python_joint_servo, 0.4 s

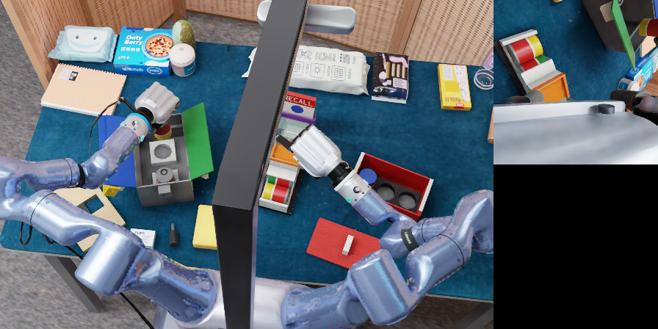R joints 41 -78 12 -100 -103 69 -24, 374 -46 245, 27 54 -80, 32 73 61, 71, tips -23 61 137, -29 150 136, -29 83 76, -47 87 73, -63 88 64. L joints -27 -61 -38 -111 29 33 84, 456 287 173, 0 -3 -100, 91 -42 2, 46, tips 33 76 136, 38 140 134, 36 85 76, 53 87 71, 71 91 66. Camera -339 -48 1463, 48 7 -87, 15 -99 0
right.servo_j([0.720, -1.353, 0.206, -1.748, -1.800, 1.202, -0.413])
right.gripper.move(0.071)
right.move_thumb(-0.023, 0.061, 0.137)
right.move_index(-0.029, 0.150, 0.136)
right.move_middle(-0.029, 0.083, 0.076)
right.move_ring(-0.047, 0.087, 0.073)
right.move_little(-0.063, 0.088, 0.064)
left.servo_j([-0.472, -1.073, -0.669, -1.946, 0.514, 0.581, 1.460])
left.gripper.move(0.046)
left.move_thumb(0.033, 0.076, 0.136)
left.move_index(0.038, 0.140, 0.134)
left.move_middle(0.036, 0.085, 0.076)
left.move_ring(0.053, 0.087, 0.071)
left.move_little(0.071, 0.091, 0.066)

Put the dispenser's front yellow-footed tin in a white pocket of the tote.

right.gripper.move(0.077)
right.move_thumb(-0.023, 0.062, 0.137)
left.servo_j([-0.423, -1.227, -0.637, -1.813, 0.671, 0.567, 1.449])
left.gripper.move(0.020)
left.move_index(0.038, 0.140, 0.133)
